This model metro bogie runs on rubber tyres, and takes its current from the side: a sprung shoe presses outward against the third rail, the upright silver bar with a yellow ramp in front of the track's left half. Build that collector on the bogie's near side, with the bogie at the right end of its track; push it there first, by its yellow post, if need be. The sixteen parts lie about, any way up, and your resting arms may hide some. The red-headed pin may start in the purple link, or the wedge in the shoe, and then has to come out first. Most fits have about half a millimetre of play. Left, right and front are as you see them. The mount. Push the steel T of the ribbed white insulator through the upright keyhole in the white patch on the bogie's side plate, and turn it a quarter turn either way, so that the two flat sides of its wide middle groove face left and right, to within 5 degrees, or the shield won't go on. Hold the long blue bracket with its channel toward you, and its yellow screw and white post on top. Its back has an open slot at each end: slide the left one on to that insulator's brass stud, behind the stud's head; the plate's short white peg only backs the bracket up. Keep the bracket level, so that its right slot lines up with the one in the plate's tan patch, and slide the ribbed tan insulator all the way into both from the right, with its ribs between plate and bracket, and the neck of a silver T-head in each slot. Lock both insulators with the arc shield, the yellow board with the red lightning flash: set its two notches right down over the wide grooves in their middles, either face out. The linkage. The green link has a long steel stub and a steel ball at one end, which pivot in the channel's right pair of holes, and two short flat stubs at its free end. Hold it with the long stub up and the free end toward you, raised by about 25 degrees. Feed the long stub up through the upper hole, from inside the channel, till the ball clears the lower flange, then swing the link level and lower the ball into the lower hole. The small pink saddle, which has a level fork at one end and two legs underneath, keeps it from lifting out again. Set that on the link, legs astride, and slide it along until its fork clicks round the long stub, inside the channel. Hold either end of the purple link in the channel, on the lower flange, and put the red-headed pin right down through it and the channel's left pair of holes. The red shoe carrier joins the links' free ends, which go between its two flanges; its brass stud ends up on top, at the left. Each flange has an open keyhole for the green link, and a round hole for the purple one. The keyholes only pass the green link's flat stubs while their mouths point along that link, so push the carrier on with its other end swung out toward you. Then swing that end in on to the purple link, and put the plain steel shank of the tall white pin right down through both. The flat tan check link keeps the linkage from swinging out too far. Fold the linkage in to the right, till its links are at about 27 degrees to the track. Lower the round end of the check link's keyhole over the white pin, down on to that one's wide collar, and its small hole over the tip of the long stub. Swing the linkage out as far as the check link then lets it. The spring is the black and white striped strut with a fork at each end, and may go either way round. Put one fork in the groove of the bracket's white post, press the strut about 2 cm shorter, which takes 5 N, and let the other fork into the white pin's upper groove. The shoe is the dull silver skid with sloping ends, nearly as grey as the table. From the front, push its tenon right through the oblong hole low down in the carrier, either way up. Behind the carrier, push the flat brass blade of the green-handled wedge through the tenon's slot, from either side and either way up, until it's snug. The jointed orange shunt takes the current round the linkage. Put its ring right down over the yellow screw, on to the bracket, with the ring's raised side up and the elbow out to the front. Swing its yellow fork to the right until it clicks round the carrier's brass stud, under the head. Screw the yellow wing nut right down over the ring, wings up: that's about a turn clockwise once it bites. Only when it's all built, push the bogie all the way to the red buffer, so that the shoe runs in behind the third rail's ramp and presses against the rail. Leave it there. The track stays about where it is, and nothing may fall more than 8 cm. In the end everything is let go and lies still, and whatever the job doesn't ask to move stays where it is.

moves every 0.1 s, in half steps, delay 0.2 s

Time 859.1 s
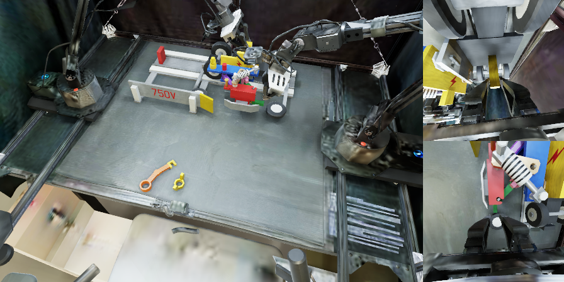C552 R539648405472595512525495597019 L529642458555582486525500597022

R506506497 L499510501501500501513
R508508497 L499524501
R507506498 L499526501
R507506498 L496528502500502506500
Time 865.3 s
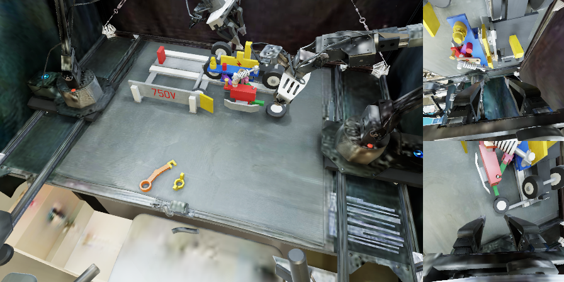C552 R549638394478591534558484580044 L519619432551584482542494590049

R533448512529540536500 L464522352526562511500
R526450516525536540500 L457518357527564509500
R519452518521530542500 L451512360527564506500
R510468515515518525500 L444508364528566505500
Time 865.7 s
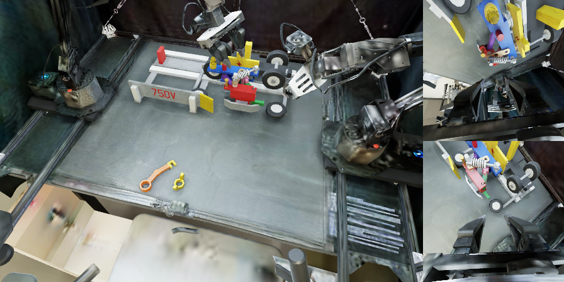C552 R554627394468578553580493559044 L513622406538590478573486567049

R505480513510508510500 L437510366528568505500
R503494511506504500500 L427508370528568505500
R502500507 L423506372528568505500
R502502507 L418506380530570504500
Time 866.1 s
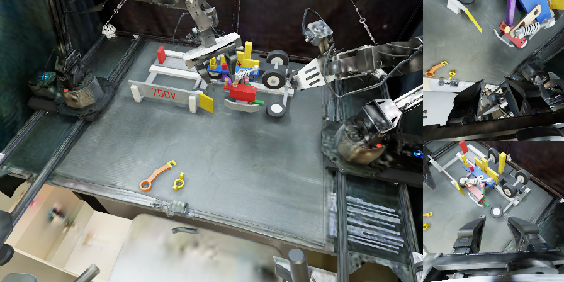C552 R555622395462571559585502553044 L500623379525595481595480524049

R503500506 L411506385531570502500
R503500506 L404504392530572501500
R503502506 L397500396530572501500
R503502506 L390498404531574499500
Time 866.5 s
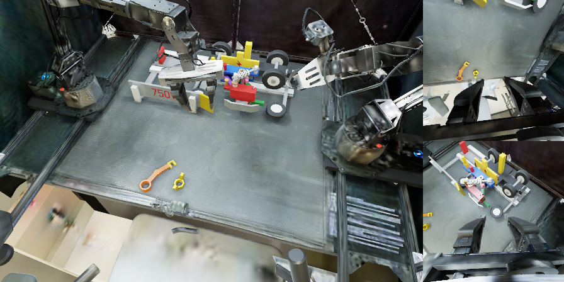C552 R555622395462571559585502553044 L486623361518598487597481484049

R500502506 L387498409532574498500
R500500506 L383502422532574498500
R502502507 L381508434534572499500
R502502507 L400534446533564501500
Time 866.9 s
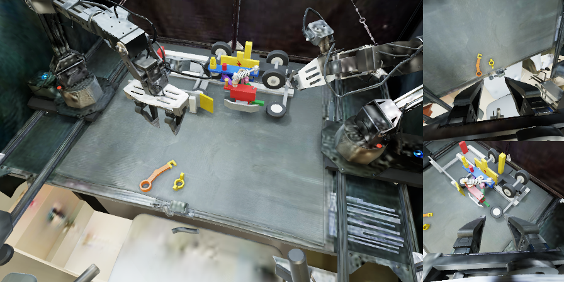C552 R555622395462571559585502552044 L465622344515599498579487440049

R503502506 L414560454531556499500
R502502504 L440588470525540499500
R500500506 L454612478521530501500
R502500507 L477636492516518501500
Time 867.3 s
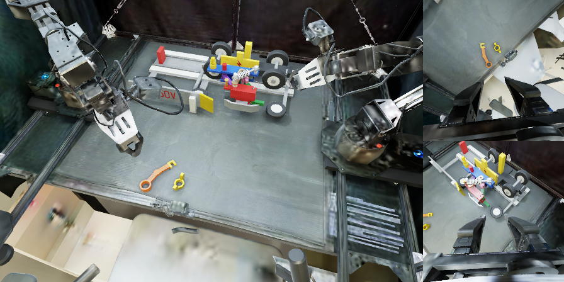C552 R555622395462571559585502552044 L449627335517598506554496416049

R502500507 L492656503513510501500
R502502504 L498662517510504501500
R503502506 L495660528509500503500
R500502506 L501632528507500504500
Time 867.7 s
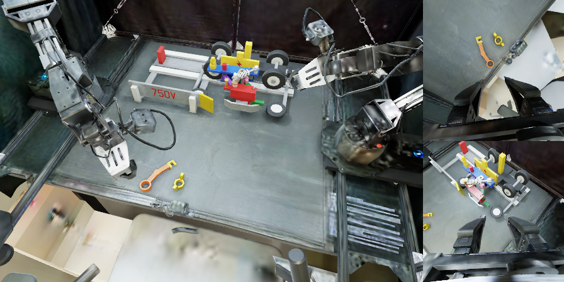C552 R555622395462571559585502552044 L446651333518598508548498412049

R502502507 L505608527509500503500
R503502506 L507554515504500498500
R502500507 L507514507500502497500
R503502506 L506504506
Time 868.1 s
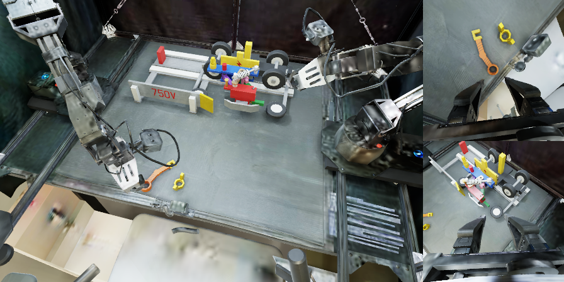C552 R555622395462571559585502552044 L446663334518598508548498412049

R503502506 L502504507
R503502506 L500510511
R502502507 L502510510
R502502507 L502512510
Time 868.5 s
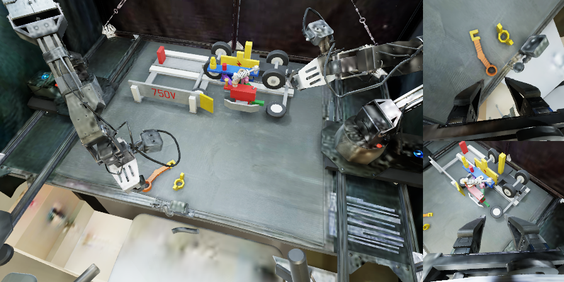C552 R555622395462571559585502552044 L447662334519598506548496412049

R500500506 L502512510
R503502506 L500512511
R503502506 L500512511507500501500
R503502506 L500512511
R502500507 L502510510
R502502507 L503510506
R500502506 L503510508
R502502504 L504512507
R502502504 L502510507
R502500507 L503510506
R500502506 L502522513506502503500
R502500507 L500530517509502503500
R503502506 L500536520510500504500
R502500507 L499536521510500504500
R503502506 L500532520510500504500
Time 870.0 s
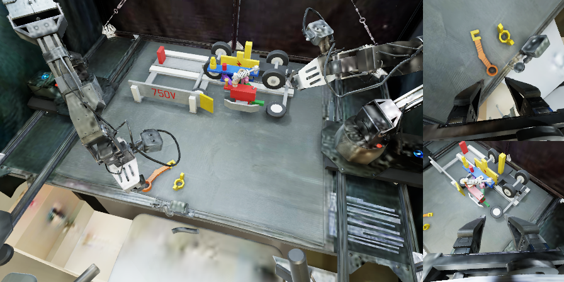C552 R555622395462571559585502552044 L446662334519598507548497412049

R502502504 L500528517509502503500
R500502506 L502512510504502501500
R503502506 L503498503501502499500
R502502507
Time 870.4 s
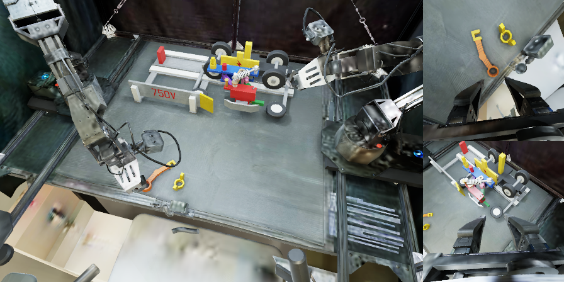C552 R555622395462571559585502552044 L446663335518598507548498412049

R503502506 L503502506
R502500507 L503506506
R500502506 L503508506
R502502504 L503508506
R502502504 L502508504
R502502507504500496500 L500508506
R500502506 L503508506
R503502506 L502508504
R503504506 L499508507
R503502506504502496500 L500508506
R502502504 L502506504
R503502506504502496500 L500508506
R500502506 L500508506
R500502506504500496500 L500508506
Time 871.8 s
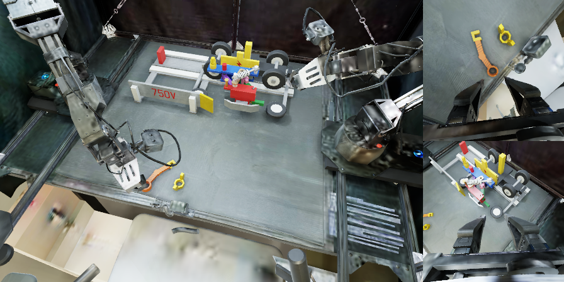C552 R555622395462571559585502552044 L447663335519598507548497412049

R502502507504500496500 L502534513506502503500
R500502506 L503554520509500503500
R502504504504500496500 L502560521509500505500
R500502506 L503560523507498504500
R503504506504502496500 L505556518506498503500
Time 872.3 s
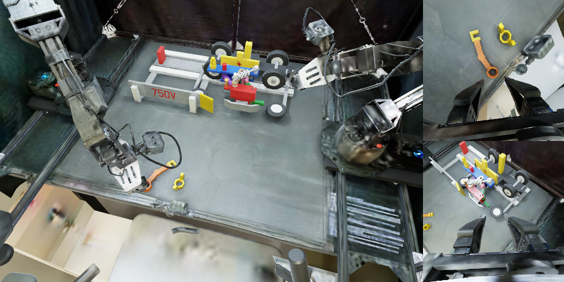C552 R555622395462571559585502552044 L447667335519598508547498412049

R503502506504502496500 L502546516506500503500
R502502507504500496500 L500542517506498503500
R502502507504500496500 L500542517506498503500
R503504506504500496500 L502538516506498503500
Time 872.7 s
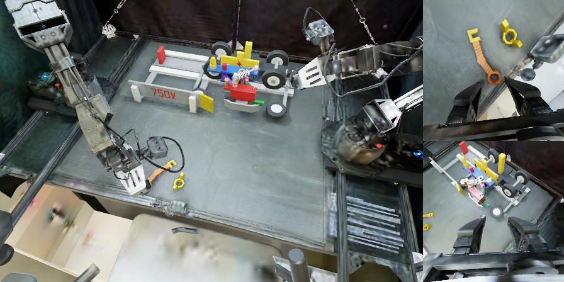C552 R555622395462571559585502552044 L448671336519598508547498412049

R503502506 L502516507501500501500
R503504506504502496500 L503498497499500499500
R503504506504502496500
R503504506504500496500 L502502504
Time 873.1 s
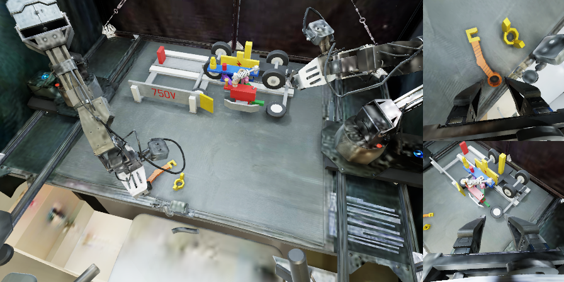C552 R555622395462571559585502552044 L448673336519598507547497412049

R502504507504500496500
R503504506504500496500 L503502503
R503502506504502496500
R503504506504502496500
R503504506504502496500 L502502504
R500504506506500494500
R500502506504500496500
R502504504504500496500
R503504506504500496500
R503504506504500496500
R503504506503502494500
R503504506504502493500 L500502500500500500471
R502504504504500496500 L499502501501500501471
R500502506 L500502500500500500483
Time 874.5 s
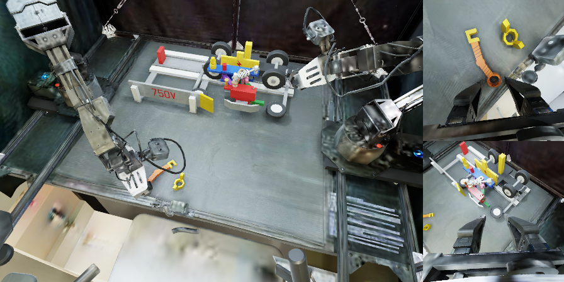C552 R555622395462571559585503552044 L449673336519598507547497412038

R500502506504500496500 L500502500500500500489
R502504507504500496500 L500502500500500500489
R503504506506500494500 L500502500500500500489
R503504506506500494500
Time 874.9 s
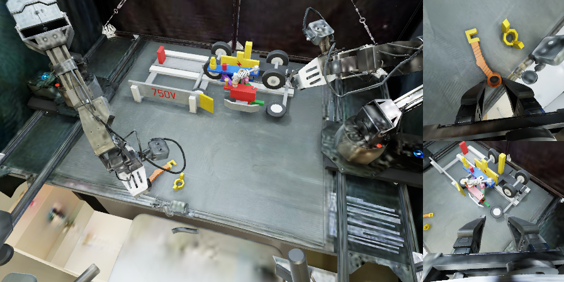C552 R555622395462571559585502552044 L449673336519598507547497412032

R502502507504500496500
R503504506504500496500
R503504506504502496500
R503502506504502496500
R502502507504502496500
R502504507504500496500
R502502507504500496500
R503504506504500496500
R503504506504502496500
R503504506504502496500
R503504506504502493500
R502504507504502496500
R502504507504500496500
R502502507504500496500
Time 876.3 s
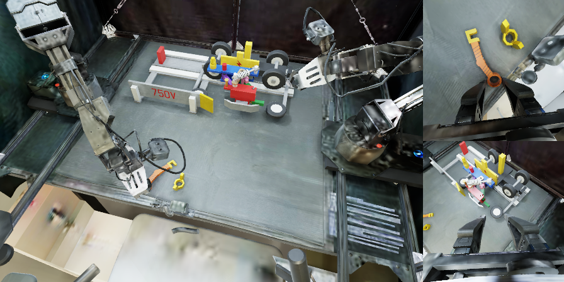C552 R555622395462571559585502552044 L449673336519598507547497412032

R503502506504500496500
R503504506504502496500
R503504506504502496500
R489500497511482480485 L501478499
R474494486516464466485 L503454497
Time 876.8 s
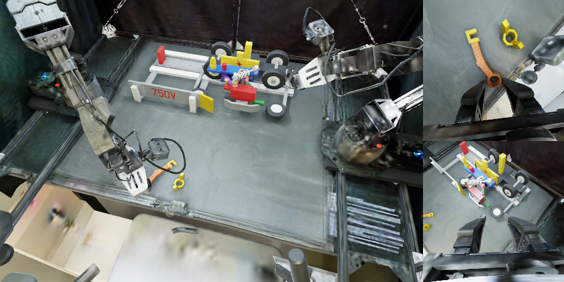C552 R555622395461571559585502552044 L449673336519598507547497412032

R463484478522450457491 L503414489
R457478476522442457500 L504380479494502497490
R455474471522438457500 L505364486496504496490
R454472473523438458500 L504356493498504496490
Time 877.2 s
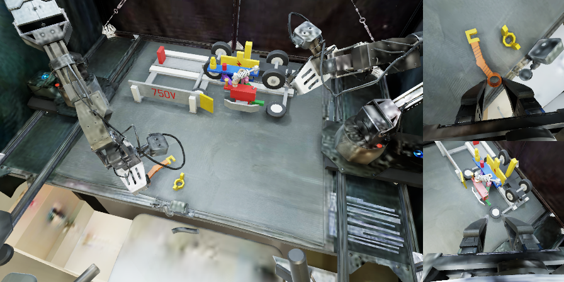C552 R549620392461573556564478573030 L449663336519598509548499412032

R453472471523438461500 L514384511510508493490
R453474471523438461500 L520412525518514487490
R453472469523436464500 L537464549535522484490
R453472469525436465500 L544500564546528480490
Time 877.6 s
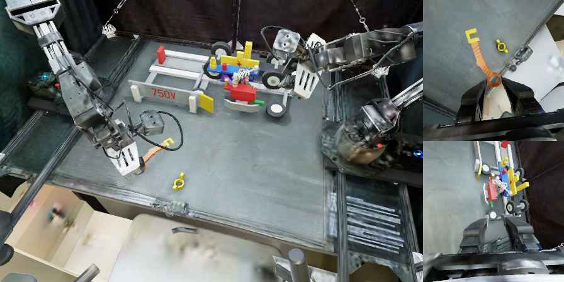C552 R541615387459576550523455586030 L451644339522596515545503411032

R452474466523436467500 L555508567553530476490
R451474464525434468500 L554510565556532476490
R450474466525434471500 L555500558557532477490
R451476464525434471500 L555490552556532479490
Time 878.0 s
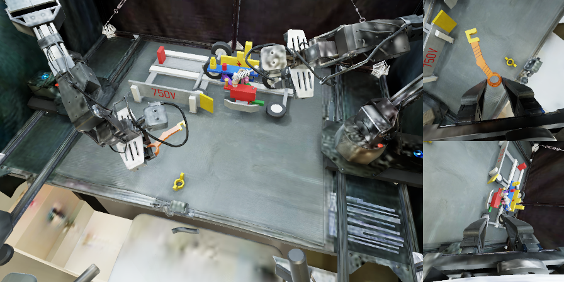C552 R533610381455578544475442578030 L460643350539585536532524408032

R450476463526434472500 L553482545557532477490
R451476462525434474500 L553476540557530477490
R450476460526434475500 L550468528559530479490
R450476460526434478500 L549466521559530479490
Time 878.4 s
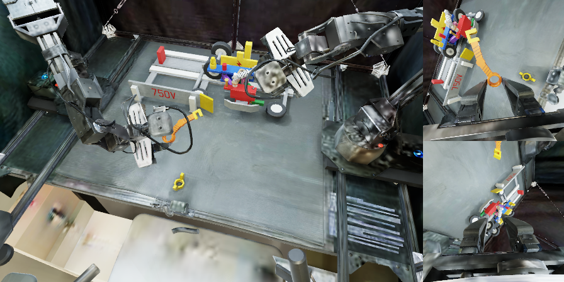C552 R524606375452580537436440548030 L471640359558563552521550416032

R451476459528432480500 L544462512559530479490
R451478456528432480500 L542456502557530477490
R451480453528432480500 L535458492553528479490
R452480454528432482500 L529460487549526480490
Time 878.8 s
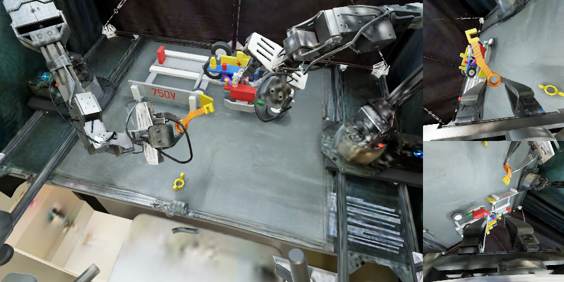C552 R516602368449581530416445505030 L479633363574535558515574435032

R454480453529432484500 L518466490529516487490
R454482453529432484500 L511472497511506491490
R455482449529432487500 L503484500
R456484450531434488500 L501490501
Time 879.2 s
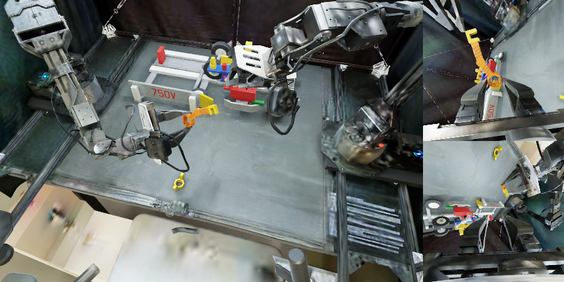C552 R507599360446582522419458458030 L483627361582518555516584449032

R463506473521454490500 L500490500
R470528494513476493500 L500492500
R483518503506490497500 L500490500
R494496500501496501500 L500492500
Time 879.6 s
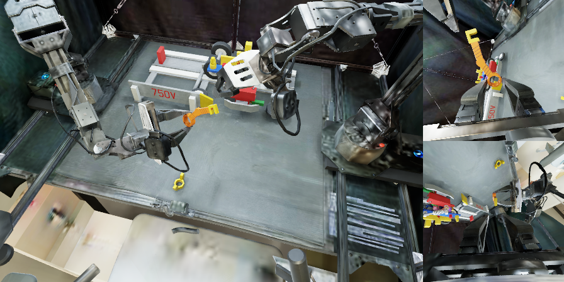C552 R500599354445582516435471430030 L483627361582517554516584449032

R501494501 L500492503
R503494500 L500490500
R501496501 L500490500
R501496501 L500490500
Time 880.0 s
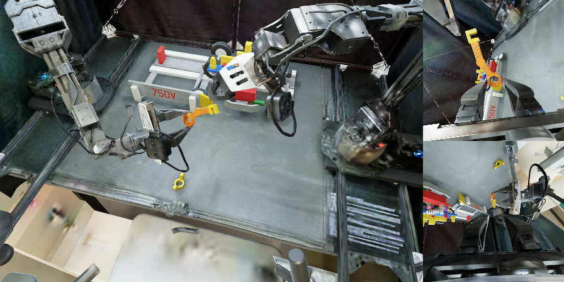C552 R499599354445582516436471429030 L483627361582517554516584449032

R501494501 L500492500
R503496503 L500492500
R502496504 L500492500
R501496501 L500492500
R503496500 L500492500
L500492503
R502496504 L500492500
R502496504 L500492500
L500492500
L500492500
L500490500
L500494503
L500494500
R497518503 L500492500
R495536509 L500494500
R489550512 L500494500
R485554513 L500492500
R479558510 L501494501
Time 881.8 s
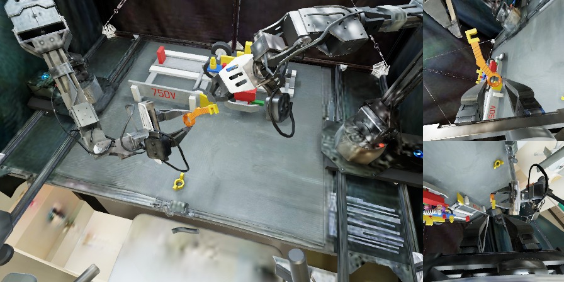C552 R498601354443581515438470428030 L483626361582517555516584449032

R476560513 L500494500
R473564513 L500496500
R475560512
R485546510
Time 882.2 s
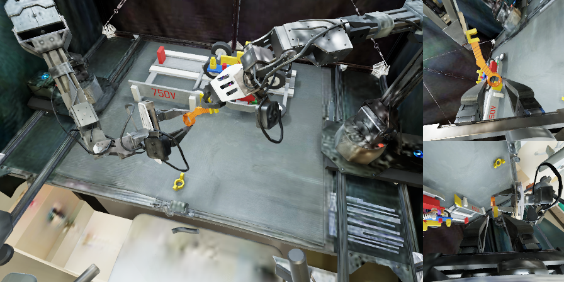C552 R493609356443581515438470428030 L483626361582517554517584449032

R489542509
R489538509
R489540509
R496532510
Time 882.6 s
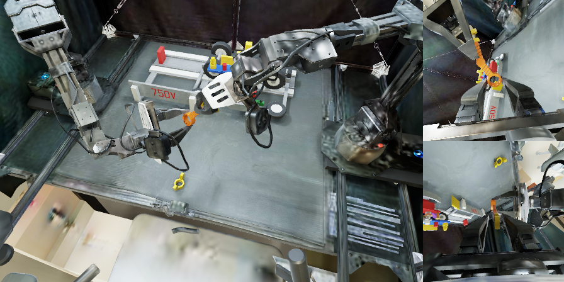C552 R490614357443581515438470428030 L483626361582517554517584449032

R497528509
R499528507
R497530506
R497520503
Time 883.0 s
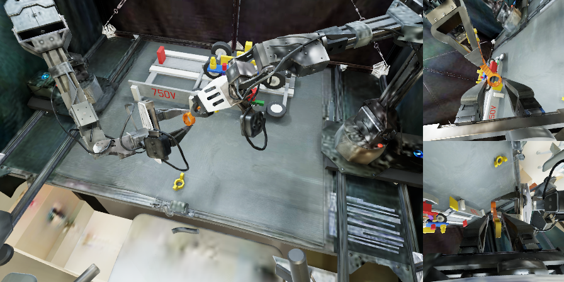C552 R488616357443581515438470428030 L483626361582517554517584449032

R497512500500502500500
R499508499
R500506500
R503508500
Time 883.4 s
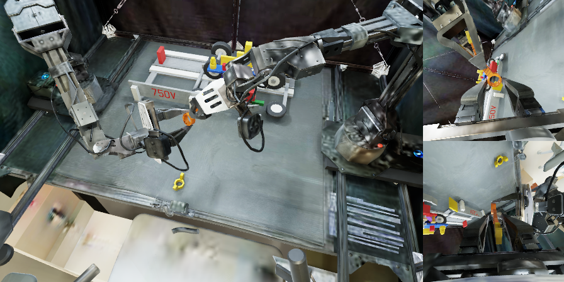C552 R487617358443581516438470428030 L483626361582517554517584449032

R503508500
R503510500
R503508500
R504508501
R503508500
R503508503
R501508501
R504508498
R503510500
R503508500
R503510500
R503508500
R503506500500500497470
R503508500500500497470
R503508500500500497484
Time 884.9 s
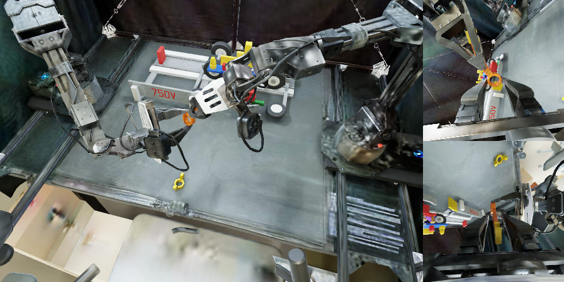C552 R487617358443581516437470428012 L483626361582517554517584449032

R503508500499502499492
R501508499499500499492
R501506499501500499492
R503506500
R501508499
R503508500
R503508500
R503508500
R503508500
R503508500
R503506500
R501508499
R503506500
R503508500
R501508501
R503508500
R503508500 L500500500500500500528
R503506500 L500500500500500500528
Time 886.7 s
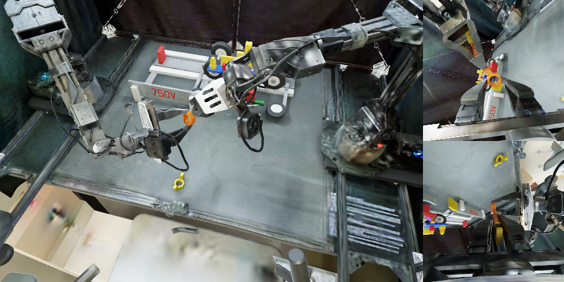C552 R487617358443581516437470428008 L483626361582517554517584449032

R503508500 L500500500500500500519
R501508499
R501508499
R501508499
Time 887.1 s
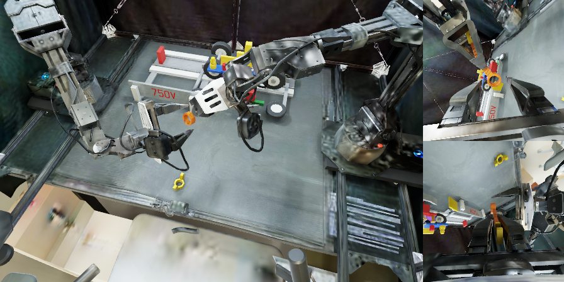C552 R487617358443581516437470428008 L483626361582517554517584449058

R503508497
R501506499 L487496488
R501506499 L472490474499502499500
R501506499 L464488468
R501506499 L462488464
R501504499 L467488471
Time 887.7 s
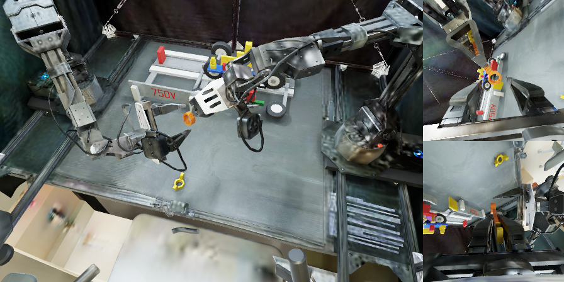C552 R487617358443581516437470428008 L480625359582516555517584449058

R504508498 L480492481
R501506499 L484492485
R501504499 L486492486
R501504499 L485492483
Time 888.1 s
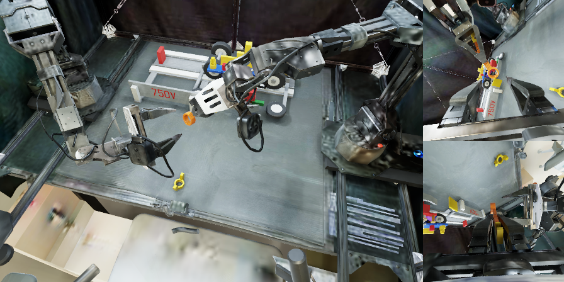C552 R487617358443581516437470428008 L476624356582516554517584449058

R503506497 L484492482
R503506497 L486494486
R501504499 L491496492
R501504499 L496498499501500501500
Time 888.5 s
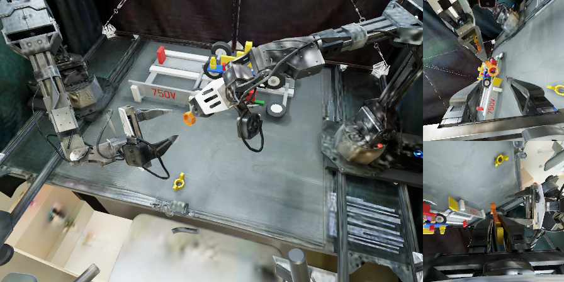C552 R487617358443581516437470428008 L473624355582516555518584449058

R501506499
R501504499
R503506500
R501506499
R501504499
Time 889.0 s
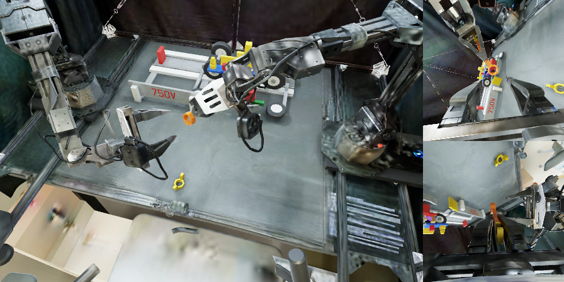C552 R487617358443581516437470428008 L473624355582516555517584449058

R503508497
R501504499
R501504499
R501504499
R501504499
R501504499
R501504499
R503504497
hold
R501504499
hold
R501504499
R501504499
R505516518513498493493 L504476501500500500487
R507528542526496484493 L507452504500498500487
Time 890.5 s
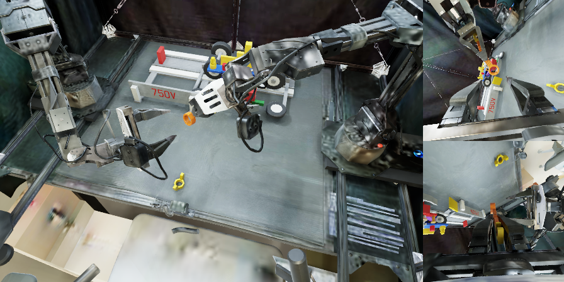C552 R487618358444581517437471428008 L473623355582516555517585449056

R510540565542494474493 L509414514493496499492
R512542580552492469493 L510394524489496497500
R511532587556492468493 L516414565467488497500
R511524590556494468493 L522446601450482497500
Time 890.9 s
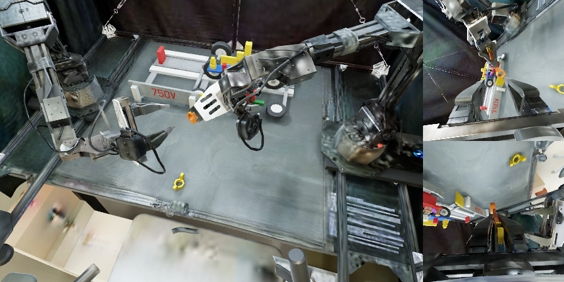C552 R489625366454583532438495422008 L473611355582518554516583447046

R511512590554494466493 L524480628436476495500
R511506590554494466493 L516504637432474493500
R511500587556496465493 L500516630429472493500
R511492585556496465493 L490520623429470490500
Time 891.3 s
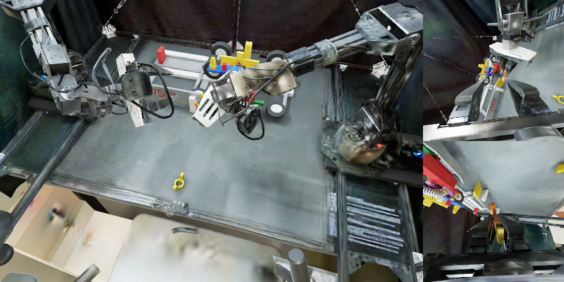C552 R491630380469577556445534424008 L477603374577535554528558423046

R509484580556496465493 L484532612435470490500
R509480578554498463493 L481542601440472490500
R507472573556500462493 L490566592457478493500
R507466568557500463493 L498586589469482495500
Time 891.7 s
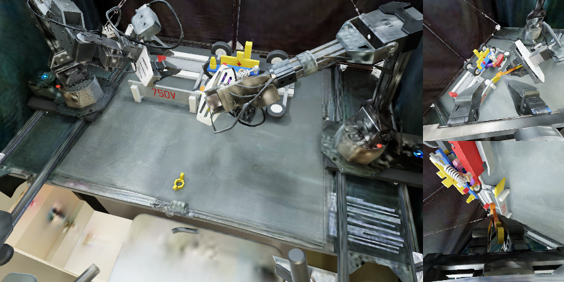C552 R493630393483560578459568439008 L474605394572551547546516413046

R506460561557500463493 L508620585484490502500
R503454552557500463493 L512644583496496507500
R501452545557504463493 L505632568502500510500
R500450538557504463493 L496610554503502511500
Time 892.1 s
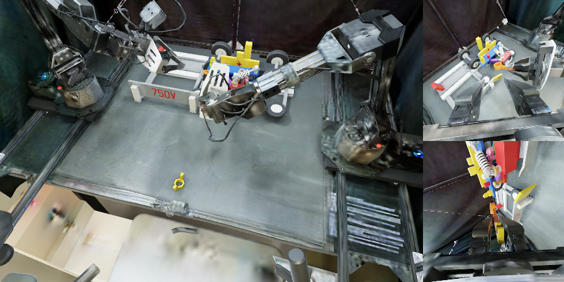C552 R494626403493534594478591465008 L475619408571556544553500415046

R504462548552504469493 L494560527502502507500
R508474555546504472493 L496520510501502501500
R520500580531504479493 L497510503
R529518597517504485493 L497512506
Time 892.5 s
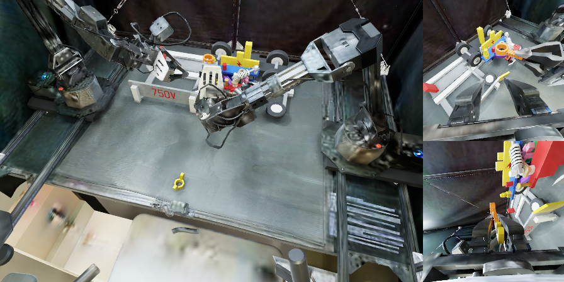C552 R494621410498505600496600495008 L476628413571557542552499414046

R525528576507502493493 L496518504
R518530548504502496493 L496518504
R508528518 L496520504503500506500
R504524507 L496520504503500506500
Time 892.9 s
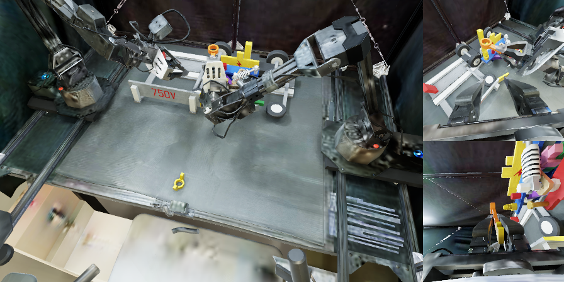C552 R498626423501500600500600500008 L476627413571556542552498414046

R500512503 L496520504503500506500
R496502502501500499493 L496522504503500506500
R497494500 L496522504503500506500
R497490500 L497520506503500506500
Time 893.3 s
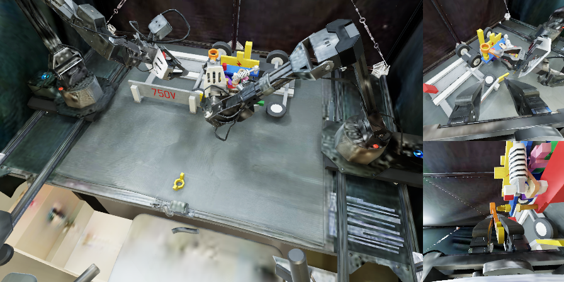C552 R497630423500500600501600500008 L476627413572556542552498414046

R500490503 L497520506503500506500
R500490503 L494522506504500507500
R500490503 L496520507504498507500
R502490504 L494522506504500507500
R500490503 L496522504503500506500
R500490503 L497520506503500506500
R500490503 L497520506503500506500
R500490503 L496520507504500507500
R500490503 L496522507504500507500
R500490503 L496520507503500506500
R501490501 L497520506503500506500
R501492501 L494522506504500507500
R501482501503500503493 L494522506504500507500
R503474503 L496522507504498507500
R501474501 L496522507504500507500
R504476501 L496522507504500507500
R503486503 L496522507504500507500
